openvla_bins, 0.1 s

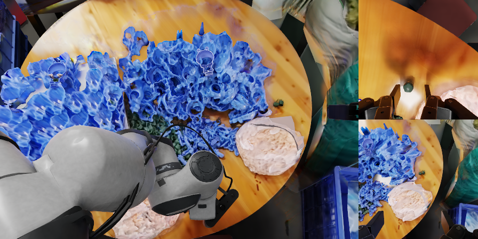R 366 -19 628, -3 -4 100, 100 -3 3, 88. L 53 248 923, -1 44 90, -69 65 -32, 41. Camera 965, 0 -44 -90

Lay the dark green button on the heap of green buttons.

128 128 128 128 128 128 255 127 128 128 128 128 128 118
